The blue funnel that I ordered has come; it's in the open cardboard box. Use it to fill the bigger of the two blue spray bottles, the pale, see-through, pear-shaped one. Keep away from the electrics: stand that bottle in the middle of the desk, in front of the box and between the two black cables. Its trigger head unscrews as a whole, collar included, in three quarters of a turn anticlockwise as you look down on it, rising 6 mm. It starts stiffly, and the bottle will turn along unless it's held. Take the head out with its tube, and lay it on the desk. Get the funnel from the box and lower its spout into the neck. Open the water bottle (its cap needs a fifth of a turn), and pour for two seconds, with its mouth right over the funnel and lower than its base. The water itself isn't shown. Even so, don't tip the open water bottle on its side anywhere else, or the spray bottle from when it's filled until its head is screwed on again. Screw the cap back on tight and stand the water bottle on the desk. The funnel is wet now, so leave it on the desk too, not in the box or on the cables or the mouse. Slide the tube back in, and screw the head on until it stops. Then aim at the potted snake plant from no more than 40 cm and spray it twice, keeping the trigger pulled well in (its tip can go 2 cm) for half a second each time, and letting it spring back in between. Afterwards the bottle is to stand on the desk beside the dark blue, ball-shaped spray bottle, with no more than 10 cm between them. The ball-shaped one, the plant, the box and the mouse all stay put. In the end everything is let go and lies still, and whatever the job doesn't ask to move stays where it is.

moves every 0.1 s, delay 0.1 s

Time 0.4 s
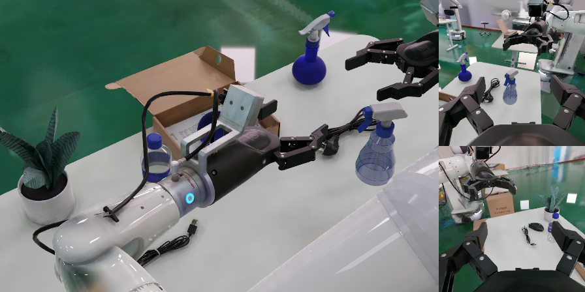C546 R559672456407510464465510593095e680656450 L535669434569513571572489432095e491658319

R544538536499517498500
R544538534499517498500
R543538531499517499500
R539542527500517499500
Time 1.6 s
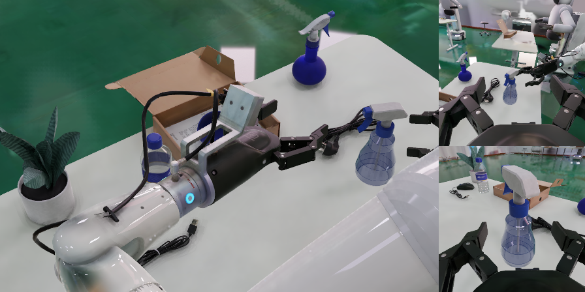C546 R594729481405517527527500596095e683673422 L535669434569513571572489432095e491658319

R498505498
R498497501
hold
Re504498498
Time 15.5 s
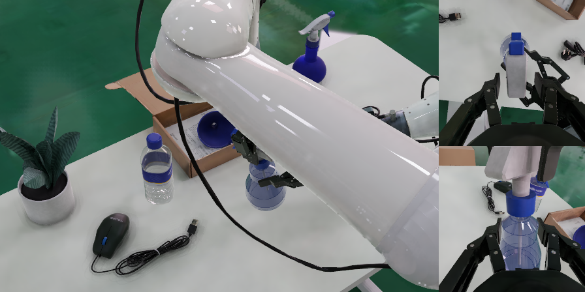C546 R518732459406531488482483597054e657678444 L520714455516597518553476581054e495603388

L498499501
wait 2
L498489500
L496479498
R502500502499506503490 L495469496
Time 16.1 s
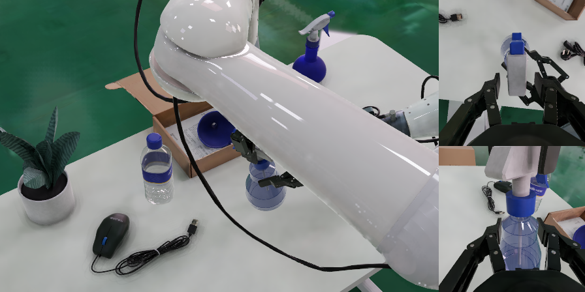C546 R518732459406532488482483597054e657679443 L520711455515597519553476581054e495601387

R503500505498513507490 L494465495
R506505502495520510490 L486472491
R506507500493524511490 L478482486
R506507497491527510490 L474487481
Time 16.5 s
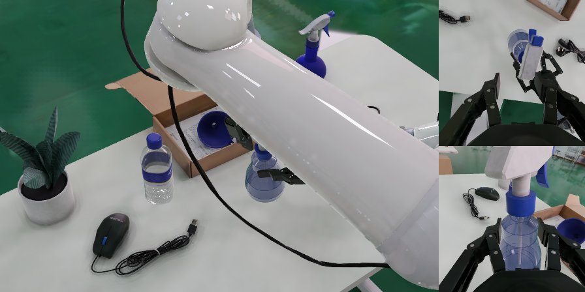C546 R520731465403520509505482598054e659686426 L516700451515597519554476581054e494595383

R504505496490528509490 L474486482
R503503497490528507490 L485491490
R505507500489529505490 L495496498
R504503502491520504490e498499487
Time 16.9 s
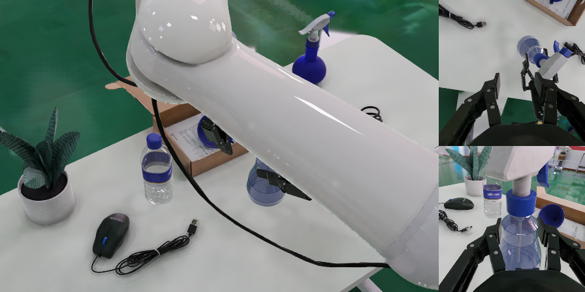C546 R521730466410510543542491590054e652692395 L508696446515597519553476581054e490594377

R508516505490520501490e497500497
R508526502489520499490
R509529502490516498490
R510532504491512496490e494502506 Le503495501
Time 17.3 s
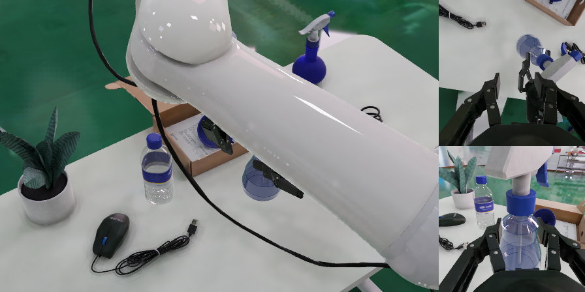C546 R521727467416507554554496584054e651692393 L508696446515597519553476581054e490594377

R510529503493508495490 Le503495501
R505513502496503498490
R500498502
R499497500
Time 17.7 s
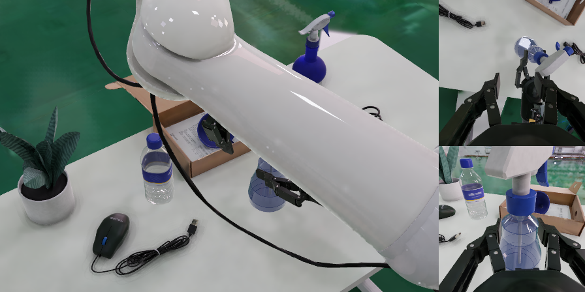C546 R523735468422515560561500579054e650693394 L508696446515597519553476581054e491593377

hold
hold
hold
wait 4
R500500500500500500514
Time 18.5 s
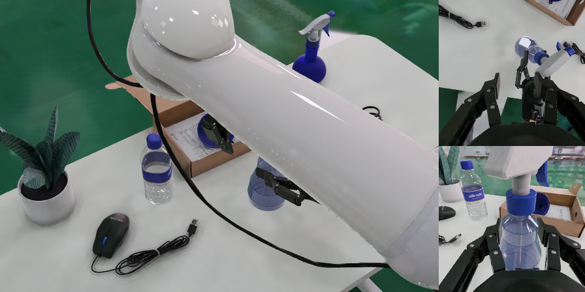C546 R523734468421515560561500579054e650693395 L508696446515597519553476581054e491593377

R500500500500500500510
R500500500500500500508
hold
hold
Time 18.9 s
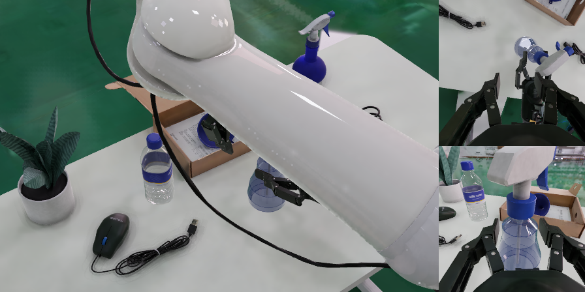C546 R523734468421515560561500579062e650693395 L508696446515597519553476581054e491593377

hold
hold
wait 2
R500492499501499502500
R500484499502497504500
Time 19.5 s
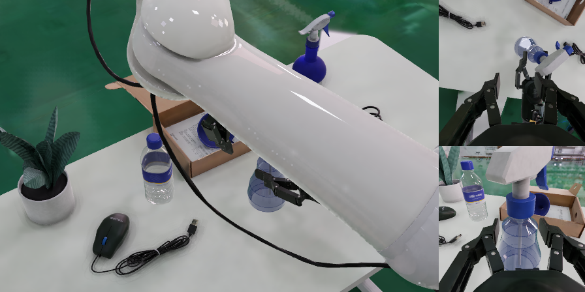C546 R523733467421514560560500580062e651692396 L508696446515597519553476581054e491593377

R501473500504495506500
R502466501506493507500
R502477500504484503500e530487561
R502490501502476499500
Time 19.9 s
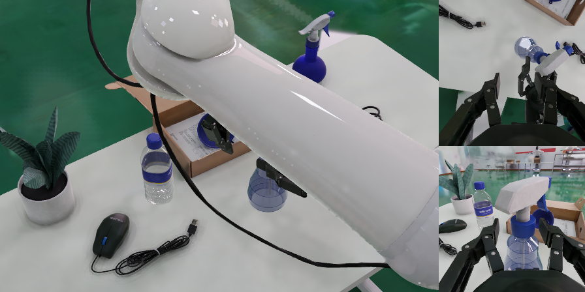C546 R522724465414505552552503586062e656690406 L508696446515597519553476581054e491593377

R506498509503473495500
R505498511505472494500
R505497513506472495500
R503493514506473496500
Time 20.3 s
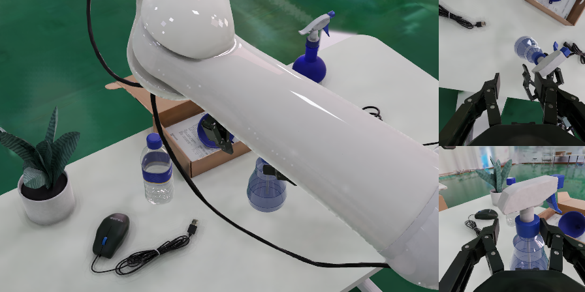C546 R523725462401511509509505599062e660676443 L508696446515597519553476581054e491593377

R498488512506477498489
R495486508505481500489
R493489501503489501492
R492491496502496502500
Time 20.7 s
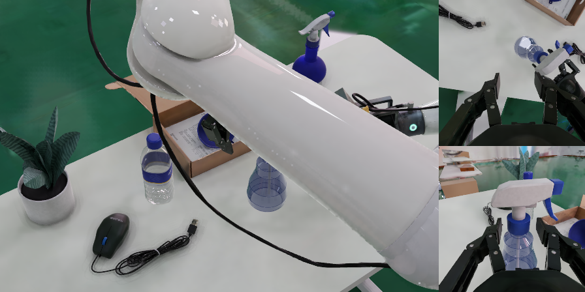C546 R524724466402514486486501599053e650667459 L508696446515597519553476581054e491593377

R497498495500499501460
R500501498500500500460
R500500498500500500460
R500500499499500500465
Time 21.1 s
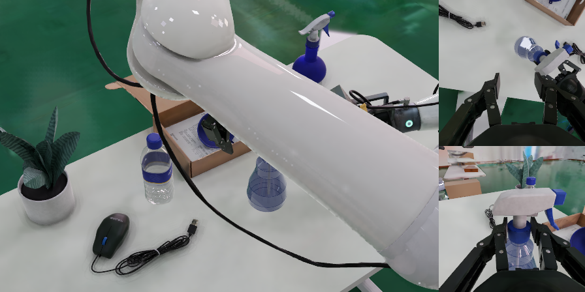C546 R523722465402513483483499599036e647667460 L508696446515597519553476581054e491593377

R500501500499500500465
R500501499500500500465
R499500498
hold
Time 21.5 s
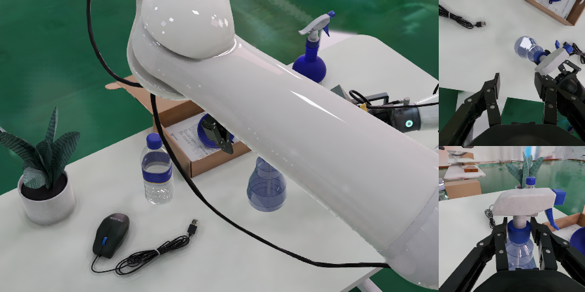C546 R523722465402513484483500599036e648667460 L508696446515597519553476581054e491593377

R501490500
R501480499
R502464503
R502454506
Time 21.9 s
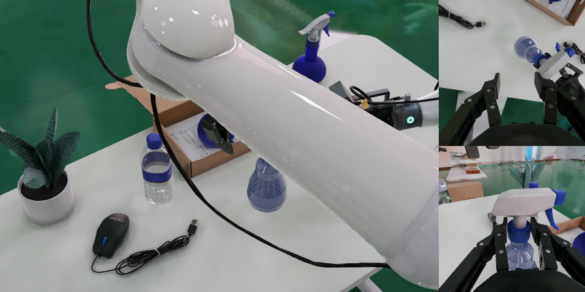C546 R522715463402513483483501598036e653660463 L508696446515597519553476581054e491593377

R503444508501499500490
R503441508501496500490
R506441508498494496490
R509444507495493493490e509450514
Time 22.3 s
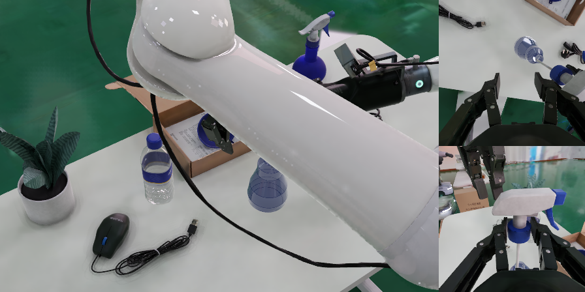C546 R523696463404515478478504597036e660646468 L508696446515597519553476581054e491593377

R522478513486498480490e511446510
R534514512476503468490
R542531515472511460490e499438507
R541526517472515458490e489436506
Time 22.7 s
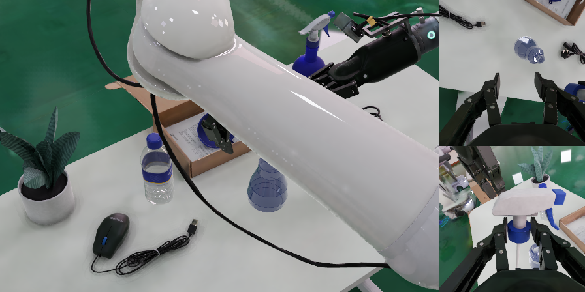C546 R533694464412536469484538591036e662627473 L508696446515597519553476581054e491593377

R543530517473522456490e481433504
R546536517474526453490e466433503
R548542517476530451490e450437503
R549547518478532450490e430449502
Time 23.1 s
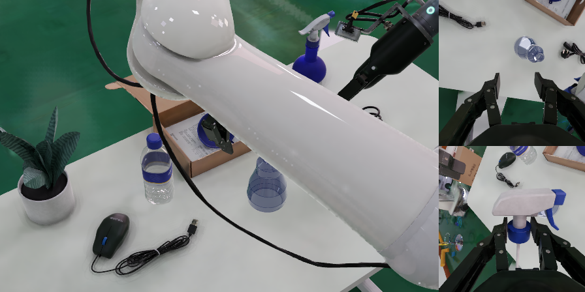C546 R550709468435570470540565565036e651607475 L508696446515597519553476581054e491593377

R549553516481534451490e418464500
R545555512485533454490e412486498
R539554506491530459490e418504495
R535554500495528464490
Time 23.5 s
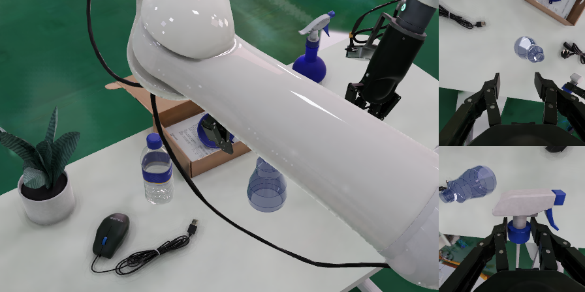C546 R568728475469592474591536520036e628598475 L508696446515597519553476581054e491593377

R530546498498522472490
R523537497500518479490
R511520496500509489490e483519497
R503507495499500497490e498509501
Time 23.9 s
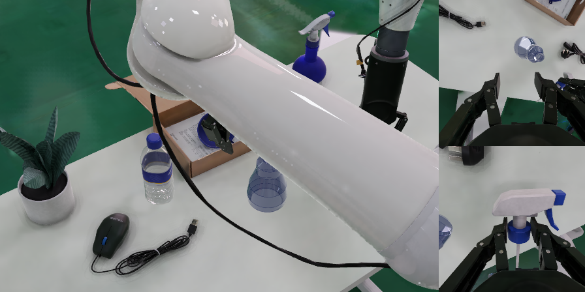C546 R579744476496597477599501487036e607606472 L508696446515597519553476581054e491593377

R502501499
R503501500
hold
hold
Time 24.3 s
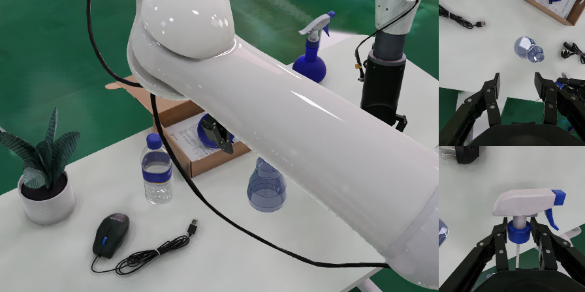C546 R579745475498597477599499487036e606608472 L508696446515597519553476581054e491593377

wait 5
R501509501502500499490
R502519503503500499490
R502529503505499499490
R503534504505499498490
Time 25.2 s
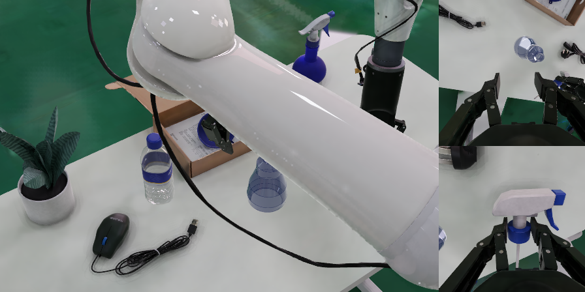C546 R580752477498598481599499487036e606611473 L508696446515597519553476581054e491593377

R501526501503499499490e503521503
R500518500e509518505
R504509502
R504504501
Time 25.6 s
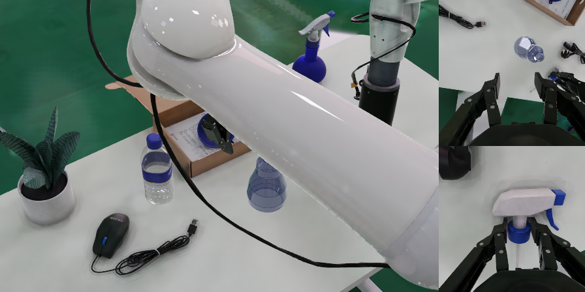C546 R580759477499599483599499488036e606616473 L508696446515597519553476581054e491593377

R500500500500500500518
R500500500500500500518
R500500500500500500516
R500500500500500500505
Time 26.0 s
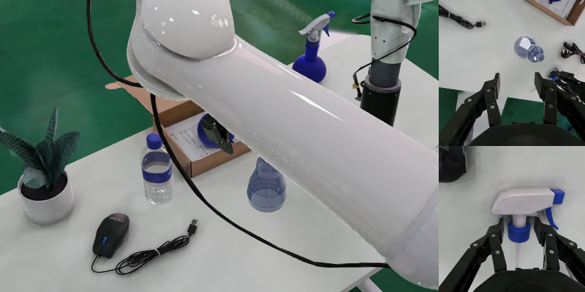C546 R580760477499599483599498487050e606617473 L508696446515597519553476581054e491593377

hold
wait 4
R500489502500500500508
R500479504500500500508
R489468511502492504506
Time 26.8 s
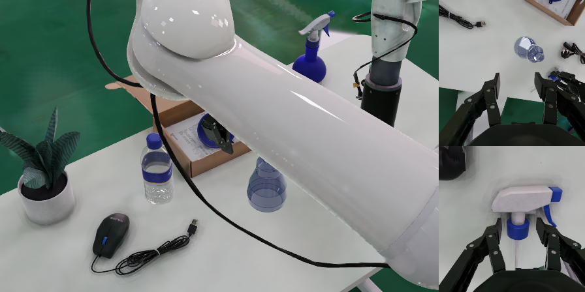C546 R581756477500598483599498488058e608614474 L508696446515597519553476581054e491593377

R481464515503484509500
R464473520506471516500e525488507
R455486524508462521500e530504510
R454493525512460522500
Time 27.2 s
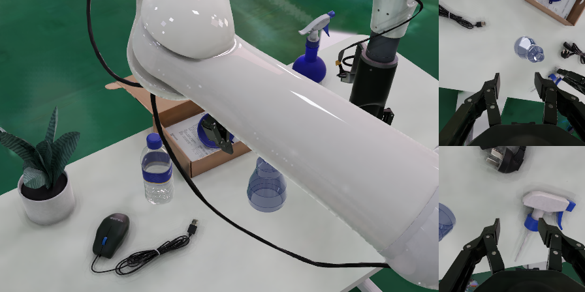C546 R569746482487598486596516523060e613609475 L508696446515597519553476581054e491593377

R457496523514461521500
R452494522517461520500
R453495524520464519500
R452495522523464518500
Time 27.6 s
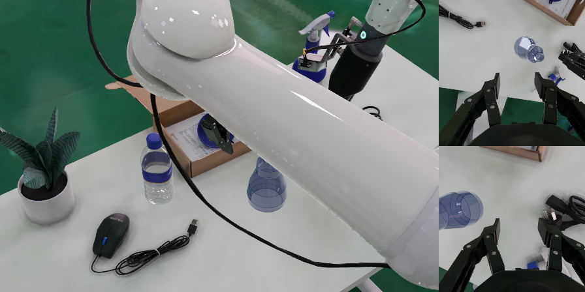C546 R548742492463593494557527578060e622614477 L508696446515597519553476581054e491593377

R452495522526465518500
R451496522530468515500
R451497522532470514500
R446494520536471511500e491523497
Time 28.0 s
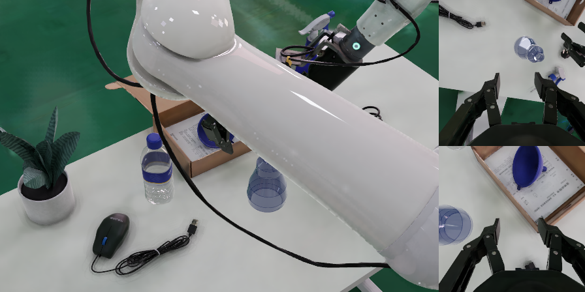C546 R526739502442581506504495600060e626623478 L508696446515597519553476581054e491593377

R450498522538477508500
R450494510535479505500
R449485505529484504500
R461482504518491503500e453490485
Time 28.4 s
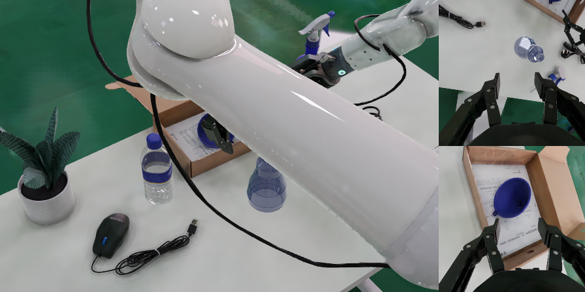C546 R512741512432569524477448582060e615626476 L508696446515597519553476581054e491593377

R474485494505496503500
R495497497
R502501501
hold
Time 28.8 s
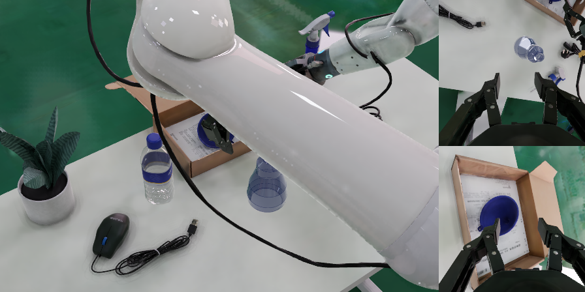C546 R504736512429565527473440575060e605624473 L508696446515597519553476581054e491593377

hold
hold
R494506502500500500469
R488512504500501501469
R486518503500500500478
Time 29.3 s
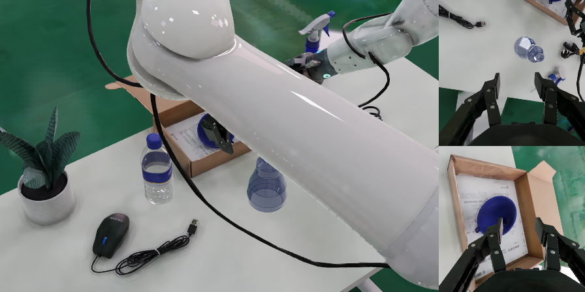C546 R502737514428564528475439575043e605627472 L508696446515597519553476581054e491593377

R484520500499499499494
R486520503
R491523504
R496517499500499498488e514540491
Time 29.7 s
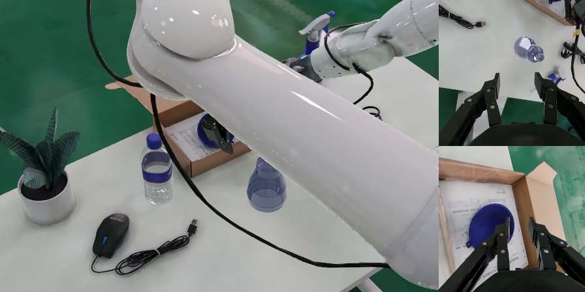C546 R495742516428563529476439576030e606639470 L508696446515597519553476581054e491593377

R499509495499498499488e516531495
R508509501499499498492e512517498
R510510503
R502503499
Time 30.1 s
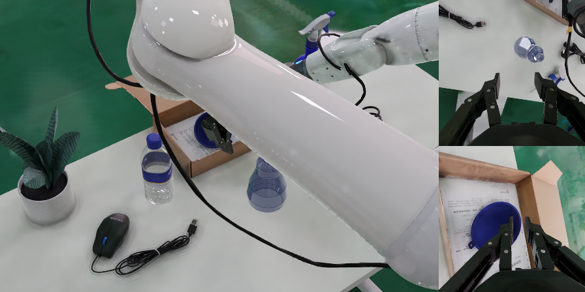C546 R494745516429564528474439574019e610649468 L508696446515597519553476581054e491593377

Re498497501
Re497495501
R497496502500500501481
R496496500500500501481
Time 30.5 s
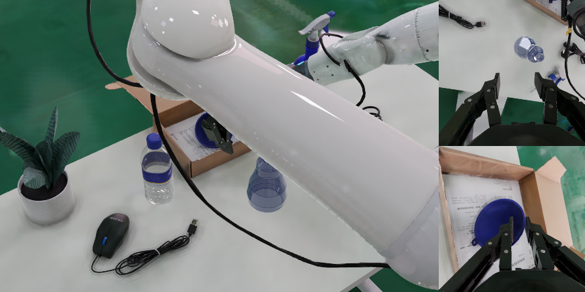C546 R495746516429565527474440575015e610649468 L508696446515597519553476581054e491593377

R499501498499500500490
R499501498500499500494
R500502498500500500494
R500502498500500500494
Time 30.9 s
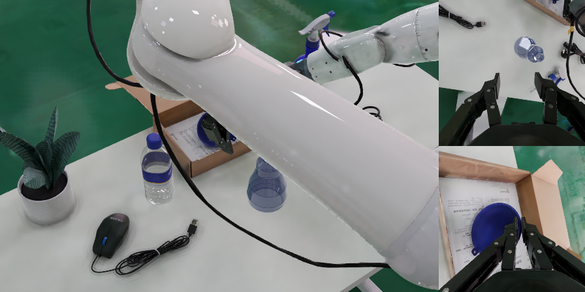C546 R494745516428564527475440576007e610649468 L508696446515597519553476581054e491593377

R500501498
R500501498
R500491499
R500480499
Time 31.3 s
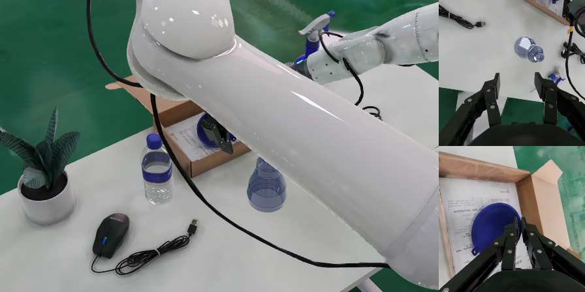C546 R494745515428564527475440576007e610647469 L508696446515597519553476581054e491593377

R498464502
R495451506
R494445506502499501494e487436507
R495444504e488437502
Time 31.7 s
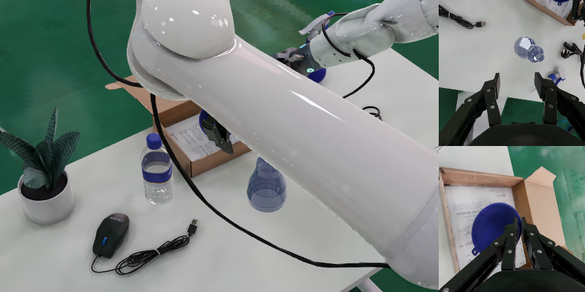C546 R496735515429566525473441576007e609633473 L508696446515597519553476581054e491593377

R504449486487501503494e535483513
R511454471475501504494
R539475461465502500494e560522514
R552482455460504498494e549515509
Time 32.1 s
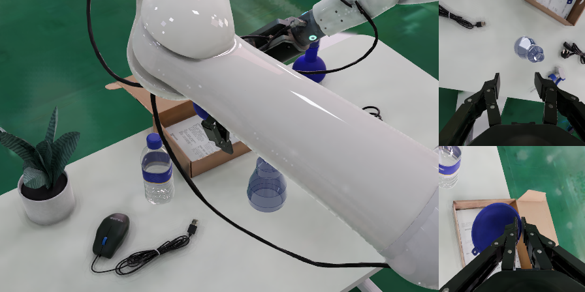C546 R495717507427567514474455585007e615623476 L508696446515597519553476581054e491593377

R545481451462504498494
R539485454468504497494
R533483455470504497494
R531480456471504496494
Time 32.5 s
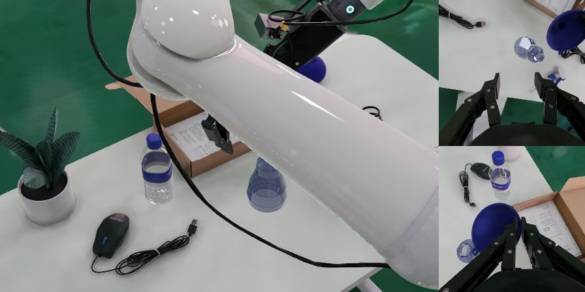C546 R514709485429568479479509597007e628626478 L508696446515597519553476581054e491593377

R525483464476503496494
R520486470482501497494
R510492485490501499494
R503498495
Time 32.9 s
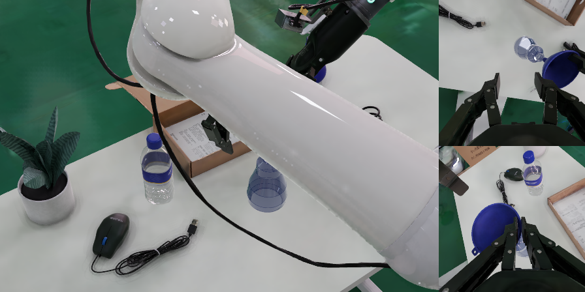C546 R522703473431563464483535592007e630626478 L508696446515597519553476581054e491593377

hold
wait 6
R499508502502499498494
R498517503504498496494
R498519500503498497494 L494507502505506497540
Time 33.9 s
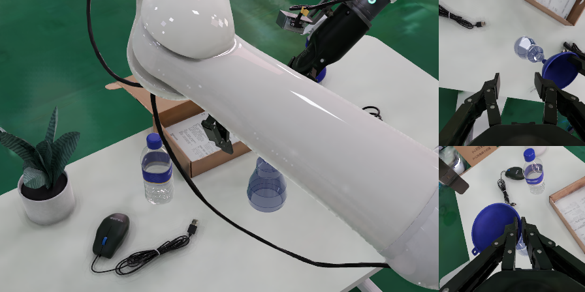C546 R522705474432564464484535592006e630627478 L508696446515597519553476581054e490594376

R497514498 L488513504511512493540
R500515499 L479523504518514491529
R500514499 L475529504524516492510
R499514499 L471533502527514495500
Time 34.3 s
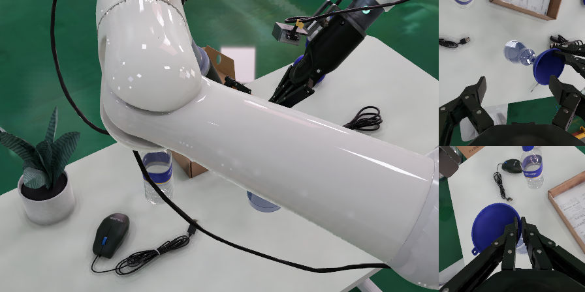C546 R522712474434566464483533593006e627629478 L504701450529589535568456559094e483605365

R499514499 L470535501528511498500
R499509499 L471536500528507503500
R499503499 L473536499527504506500
R499499498 L482527494515501503500
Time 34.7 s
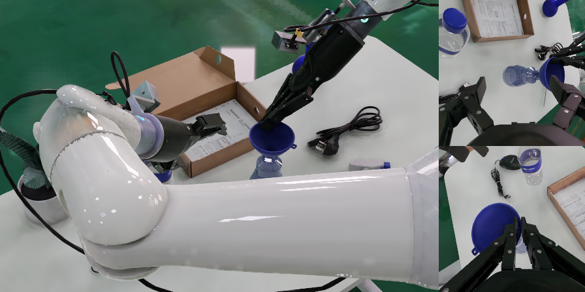C546 R522716474434566465484533593006e626632477 L493711455536568564579441519094e477628345

R500500498500500500522 L482530494514498506500
R500500500501500500522 L482524505524500514500
R500500502501500499518 L485529493513497507500
R501500502500500499505 L486535492511495510500
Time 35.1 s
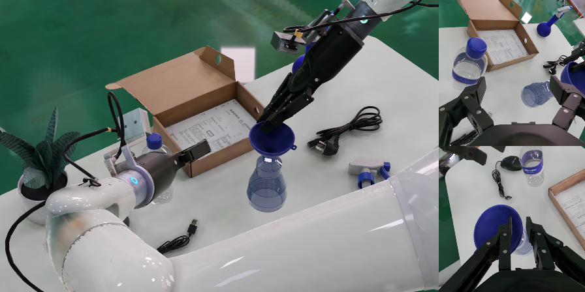C546 R521716473434566465483533593024e626632477 L484719457528552581587450501094e482645332

L480526506519495519500
L491531496510494510500
L494536496507492511500
L481529506512490523500
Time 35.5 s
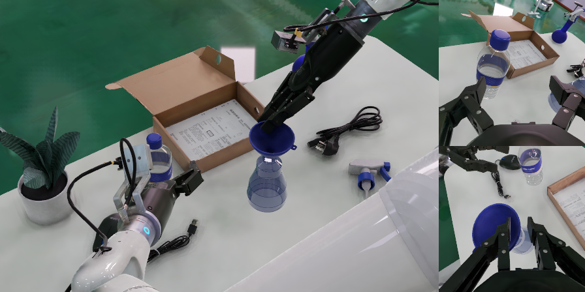C546 R522716474434566465484533593027e626631477 L474726459509536593597477500094e493663326

R504496502 L485536502508488520500
R508491504 L496535501504489514500
R514485509 L501518502502494506500
R518482512 L506509501
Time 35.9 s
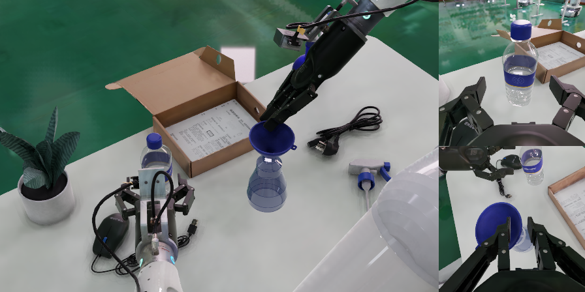C546 R524713475434566464483533593027e627630478 L468737460488528595599501512094e507677325

R516485512 L502501500
R513488510
R508493505
R503497504
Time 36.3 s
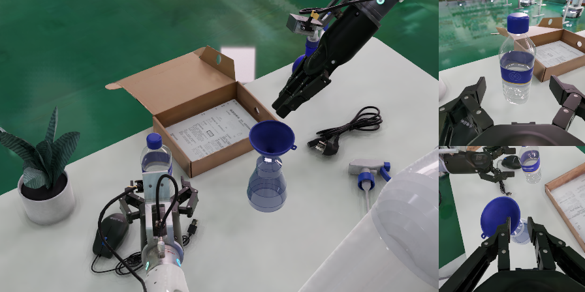C546 R529708477434566464483533593027e630627478 L469737460488528595599500513094e509679325

hold
hold
hold
hold
